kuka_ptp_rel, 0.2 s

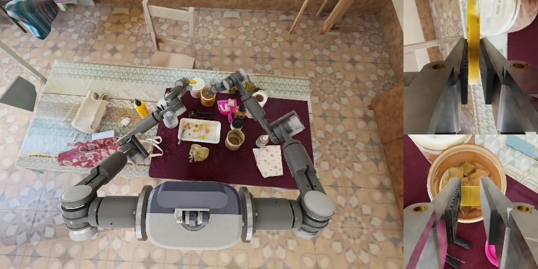R joints -29 89 47 -58 33 80 10, 694 -68 155, 41 20 -89, 44 -90 1, 17. L joints -129 -98 145 -85 3 81 45, 712 72 221, 69 -17 -71, -69 16 -71, 9. Camera 21 -14 1271, 33 0 -94, 1 -100 1

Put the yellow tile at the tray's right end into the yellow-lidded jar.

R: PTP_REL {A1 -0.43, A2 2.37, A3 0.56, A4 7.39, A5 -1.33, A6 -5.81, A7 -2.61}
R: GRIP(14.0)
L: GRIP(3.8)
